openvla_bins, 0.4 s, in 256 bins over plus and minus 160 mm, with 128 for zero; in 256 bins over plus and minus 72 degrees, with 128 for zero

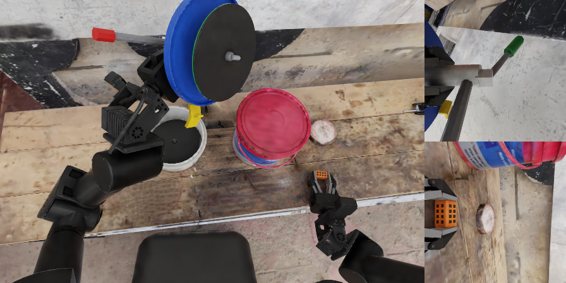R 358 115 873, 9 -81 59, 99 12 2, 42. L -41 -196 540, 58 -77 26, -35 -53 -77, 30. Camera 865, 5 -33 -94

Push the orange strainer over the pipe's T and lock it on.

119 86 56 150 144 98 71 128 128 128 128 128 128 0
